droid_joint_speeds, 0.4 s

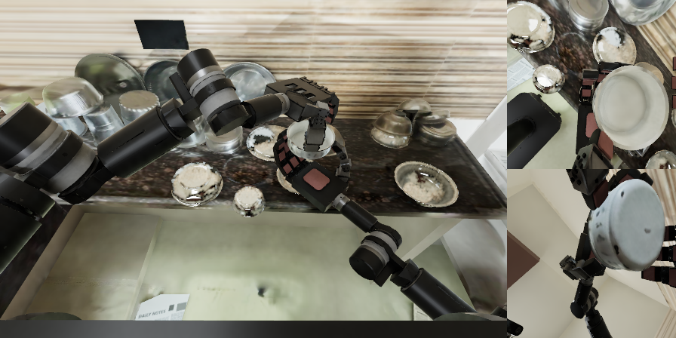R joints 125 -75 -138 -79 -145 -3 -6, 626 -184 213, 88 -17 45, 4 96 27, 88, tips -42 84 163, 21 188 209, 9 211 183, -2 223 148. L joints -8 107 153 53 -43 -47 151, 609 -140 245, -21 -80 -56, -90 -6 42, 117, tips -33 -91 164, 56 -218 211, 52 -244 186, 48 -261 153. Torso joints 76. Base. Camera 110 1 685, 66 1 -75, 0 -100 -1

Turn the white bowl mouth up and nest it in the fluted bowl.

[0.00, 0.00, 0.00, 0.00, 0.00, 0.00, 0.00, 0.26, 0.000, 0.000, 0.000, 0.000, 0.000, 0.000, 0.000, 0.000, 0.000, 0.000, 0.000, 0.000, 0.09, -0.04, 0.01, 0.14, 0.18, 0.04, -0.13, 0.04, 0.000, 0.000, 0.000, 0.000, 0.000, 0.000, 0.000, 0.000, 0.000, 0.000, 0.000, 0.000, 0.000, 0.000, 0.000, 0.000]
